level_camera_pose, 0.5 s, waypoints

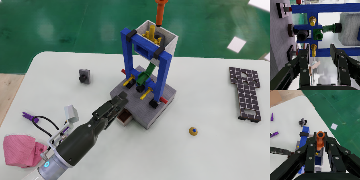R 55 198 350, -63 65 42, 56 0 83, 14. L -50 478 235, 66 0 75, 1 -100 -1, 40. Camera 651, -3 87 49, 100 3 0
R514550338437565542556500583014 L487620309566500575501400499040

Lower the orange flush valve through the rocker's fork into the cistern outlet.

R514553338436565542556502583000
